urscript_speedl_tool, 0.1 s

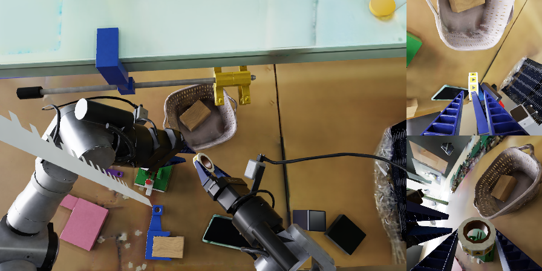R 4 765 114, -54 37 75, 60 80 4, 58. L -40 727 130, 58 81 8, 70 -54 46, 34. Camera 924, 0 97 24, 100 0 0

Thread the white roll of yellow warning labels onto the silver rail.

speedl(in_tool([0.000, 0.000, 0.000, 0.00, 0.00, 0.00]), a=5) # right
rq_move(213) # right
speedl(in_tool([0.000, 0.005, -0.014, 0.00, 0.00, 0.00]), a=5) # left
rq_move(169) # left
